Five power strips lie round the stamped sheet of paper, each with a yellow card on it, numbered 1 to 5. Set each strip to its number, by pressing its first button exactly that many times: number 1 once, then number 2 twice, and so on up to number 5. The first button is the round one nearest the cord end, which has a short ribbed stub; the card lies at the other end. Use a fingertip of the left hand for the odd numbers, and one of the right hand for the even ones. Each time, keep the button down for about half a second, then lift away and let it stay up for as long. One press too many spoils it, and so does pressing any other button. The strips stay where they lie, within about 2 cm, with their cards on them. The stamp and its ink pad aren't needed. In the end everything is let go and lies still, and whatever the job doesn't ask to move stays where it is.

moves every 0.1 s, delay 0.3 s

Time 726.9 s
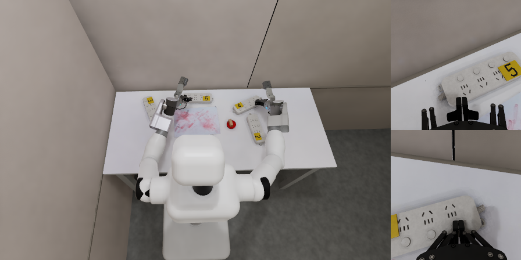C563 R606801464483571569597500524000e597747340 L485790465527565571593500464000e443762341

R500506500
R499504499
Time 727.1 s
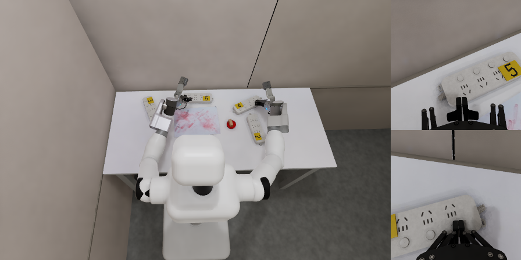C563 R606802464483571569597500524000e597747340 L485790465527565571593500464000e443762341

R499504499
R499504499
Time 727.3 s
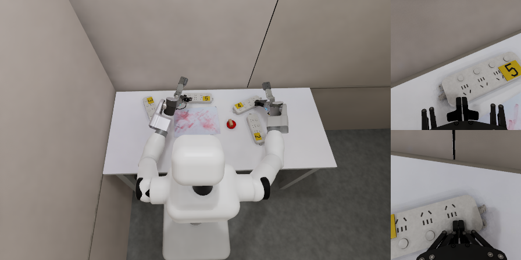C563 R606803465483570569597500525000e596747340 L485790465527565571593500464000e441761341

R499496499
R499487499
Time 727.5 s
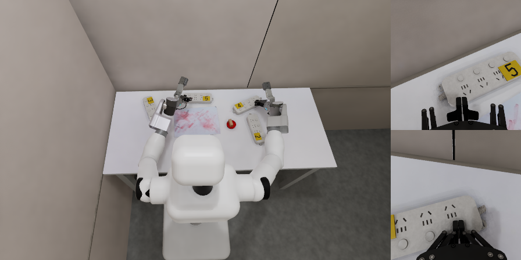C563 R606803465483570570597500525000e596747340 L485790465527565571593500464000e441761341

R499487500
R498490502
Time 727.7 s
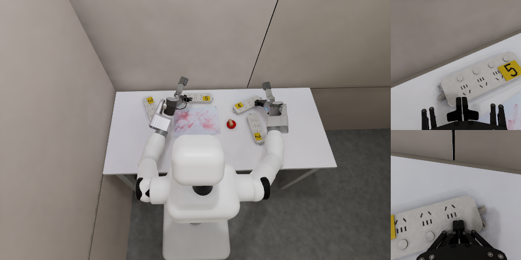C563 R606803465483570569597500525000e596747340 L485790465527565571593500464000e441761341

R498500502
R498505502
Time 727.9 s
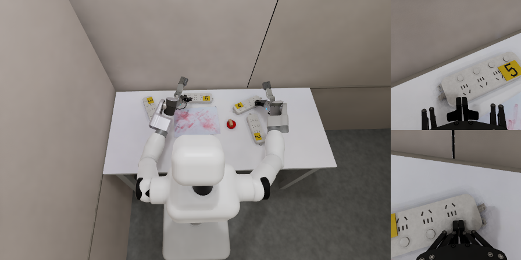C563 R606803464483571568597500524000e597747340 L485790465527565571593500464000e441761341

R498509501
R498509500
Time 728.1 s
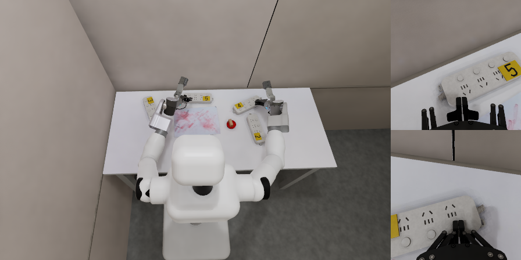C563 R606801464483571569597499524000e597747340 L485790465527565571593500464000e441761341

R499506500
R499504499
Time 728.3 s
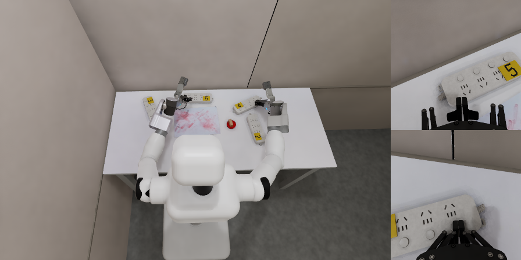C563 R606803464483571569597500524000e596747340 L485790465527565571593500464000e441761341

R499504499
R499504498
